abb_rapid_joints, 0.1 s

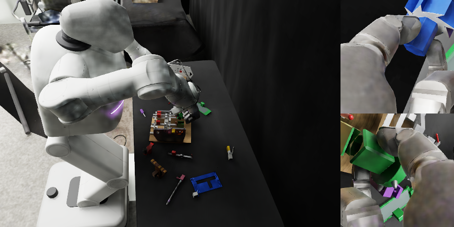R joints 123 -2 -61 86 -10 4 -22, 405 9 139, -50 21 -84, -82 18 54, 18, tips -43 -81 195, -42 -108 196, -24 -78 97, -5 -82 91, 16 -87 80. L joints 48 -47 3 60 6 26 13, 445 228 96, 30 -94 19, 42 -4 -90, 14, tips -41 84 193, -43 107 194, -25 77 99, -5 79 94, 14 83 85. Camera 259 -829 1058, 8 68 -73, 99 -12 0
T_ROB_R: MoveAbsJ [122.5,-2.4,-61.5,86.1,-9.9,4.3,-21.5], vmax, fine, tool0;
T_ROB_R: g_MoveTo 18.4;
T_ROB_R: Set_thumb [-43.1,-81.4,195.2];
T_ROB_R: Set_index [-42.0,-107.7,196.1];
T_ROB_R: Set_middle [-24.3,-77.8,96.6];
T_ROB_R: Set_ring [-4.5,-81.7,91.4];
T_ROB_R: Set_little [16.2,-87.4,80.4];
T_ROB_L: MoveAbsJ [48.0,-46.6,2.8,59.9,5.9,26.1,13.3], vmax, fine, tool0;
T_ROB_L: g_MoveTo 14.1;
T_ROB_L: Set_thumb [-41.3,83.6,193.0];
T_ROB_L: Set_index [-42.6,107.3,194.4];
T_ROB_L: Set_middle [-25.3,76.8,99.3];
T_ROB_L: Set_ring [-5.3,79.2,94.0];
T_ROB_L: Set_little [13.7,82.8,84.6];

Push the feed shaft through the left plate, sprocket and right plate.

T_ROB_R: MoveAbsJ [122.1,-1.3,-62.1,85.3,-10.9,4.9,-21.6], vmax, fine, tool0;
T_ROB_R: g_MoveTo 0.0;
T_ROB_R: Set_thumb [-43.1,-81.3,195.3];
T_ROB_R: Set_index [-42.0,-107.5,196.0];
T_ROB_L: g_MoveTo 0.0;
T_ROB_L: Set_thumb [-41.5,83.1,193.2];
T_ROB_L: Set_index [-42.5,107.1,194.3];
